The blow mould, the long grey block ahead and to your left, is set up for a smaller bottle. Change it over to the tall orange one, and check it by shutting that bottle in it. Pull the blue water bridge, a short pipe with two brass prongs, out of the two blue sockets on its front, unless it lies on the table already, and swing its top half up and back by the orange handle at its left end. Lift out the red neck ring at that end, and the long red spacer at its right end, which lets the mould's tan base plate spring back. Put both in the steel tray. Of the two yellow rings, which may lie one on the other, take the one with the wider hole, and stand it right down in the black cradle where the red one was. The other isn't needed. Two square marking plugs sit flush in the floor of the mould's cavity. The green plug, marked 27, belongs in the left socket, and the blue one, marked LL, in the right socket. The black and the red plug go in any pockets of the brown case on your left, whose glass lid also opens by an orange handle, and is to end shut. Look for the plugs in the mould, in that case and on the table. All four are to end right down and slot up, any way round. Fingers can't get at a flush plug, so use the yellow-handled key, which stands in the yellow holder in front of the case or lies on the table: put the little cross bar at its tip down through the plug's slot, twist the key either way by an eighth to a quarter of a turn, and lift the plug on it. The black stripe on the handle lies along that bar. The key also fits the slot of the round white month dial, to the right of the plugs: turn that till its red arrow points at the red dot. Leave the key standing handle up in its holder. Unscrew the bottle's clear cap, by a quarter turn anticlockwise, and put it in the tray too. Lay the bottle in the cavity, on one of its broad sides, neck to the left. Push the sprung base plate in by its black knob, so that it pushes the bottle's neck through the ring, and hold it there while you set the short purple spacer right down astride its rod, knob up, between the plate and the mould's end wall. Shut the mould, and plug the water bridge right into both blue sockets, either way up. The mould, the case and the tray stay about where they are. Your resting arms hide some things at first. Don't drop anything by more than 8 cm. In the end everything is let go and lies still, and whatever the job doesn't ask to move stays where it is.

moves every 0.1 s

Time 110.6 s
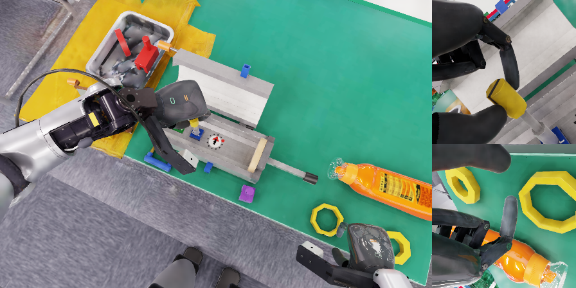C574 R574676241500600500528500596026e590632153 L485659311507598516409513461016e402620272

L500505499
L500504499
L500504499
L500504499
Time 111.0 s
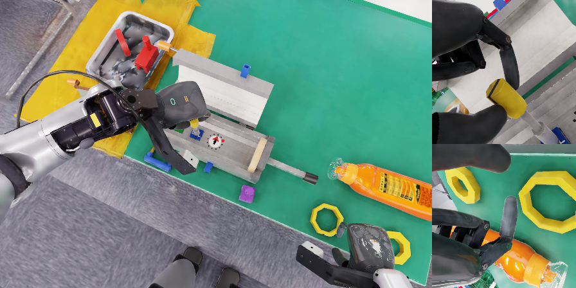C574 R574676241500600500528500596026e590632153 L485660311507598516409513461016e402621272

L500504498
L500504498
L500505499
L500503499
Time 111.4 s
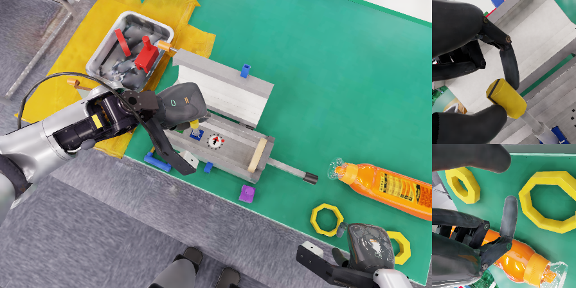C574 R574676241500600500528500596026e590632153 L485662311507598516409513461016e402621271

hold
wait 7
L500501499500491501500
L501501499500482501500
L501501498500479500500
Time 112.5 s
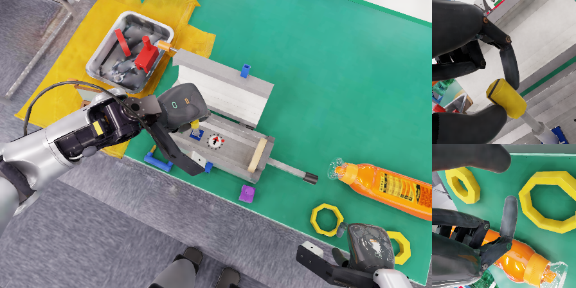C574 R574676241500600500528500596026e590632153 L486662311503598518417513446016e404624268

L501501499500479499500
L501501499499479499500
L501501498499478500500
L501501498499478500500
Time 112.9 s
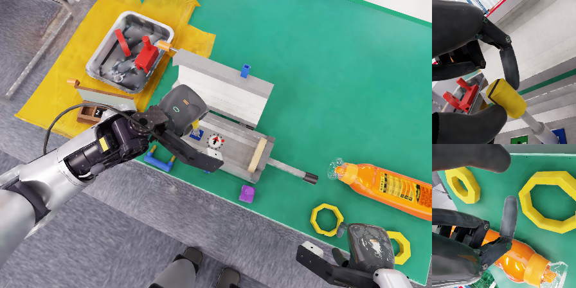C574 R574676241500600500528500596026e590632153 L486662311498598518438513423016e410632259

L502501498500479499500
L502501499500479499500
L502501499499478500500e537517467
L502500499499487500500e529512474
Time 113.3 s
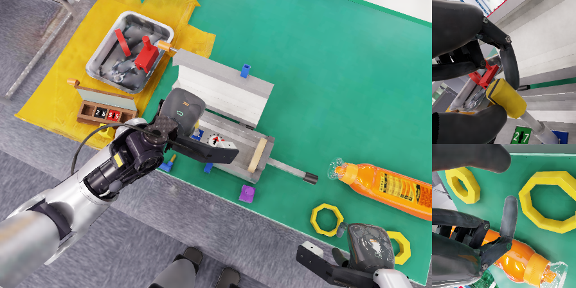C574 R574676241500600500528500596026e590632153 L486662311493598517462513408016e421638250

L502498499499496499500
L501496500
L500493502
L500490502e512503492
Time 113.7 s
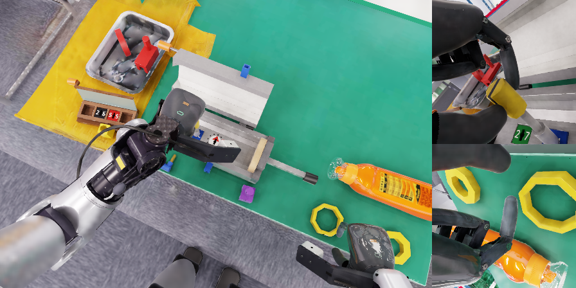C574 R574676241500600500528500596026e590632153 L486660311492598516463512408016e424639247

L500489502e514503491
L501489500
L501488502
L500491503
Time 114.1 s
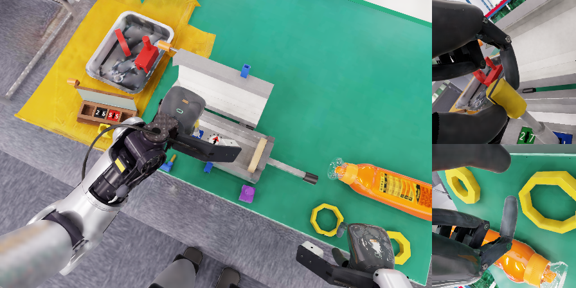C574 R574676241500600500528500596026e590632153 L487658310492599515463511408016e427639245

L500494504
L500497503
L500498503
L500498503
L500498503
L500498503
L500498503
L499498502
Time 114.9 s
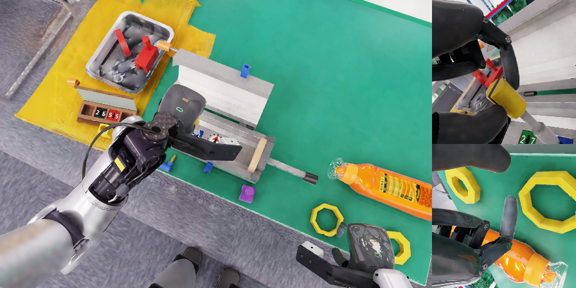C574 R574676241500600500528500596026e590632153 L487656311493598516464512408016e428639246

hold
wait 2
L505494498
L511489495
L525492489
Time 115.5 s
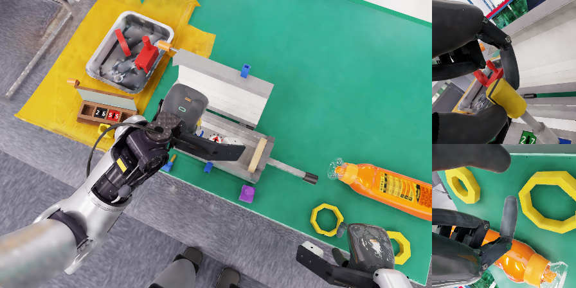C574 R574676241500600500528500596026e590632153 L490654309492598516465512407016e431639245

L534499485
L529509487
L519514492
L507510496
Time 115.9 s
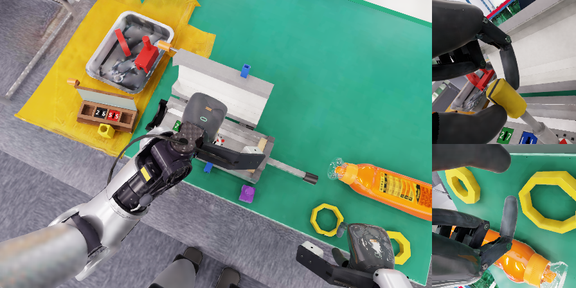C574 R574676241500600500528500596026e590632153 L499657306493598517464513407016e437639243

L502504497
hold
hold
L499502499
L498503498501501500500
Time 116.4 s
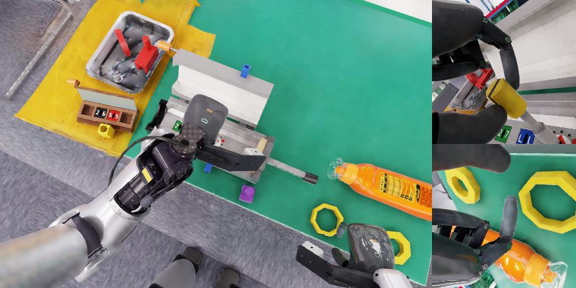C574 R574676241500600500528500596026e590632153 L499658305493598516464513408016e437639243

L498504498
L499505499
L500505500
L499505500
